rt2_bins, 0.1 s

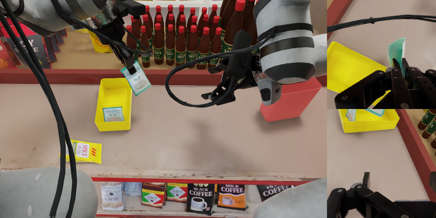R 421 -100 179, 34 69 -64, 94 -27 22, 87. L 456 126 204, -8 -32 -94, -81 -53 25, 7. Camera -106 3 716, 62 3 -78, 3 -100 -2

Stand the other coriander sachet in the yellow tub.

0 128 129 127 128 129 128 0 129 136 127 134 125 115 255
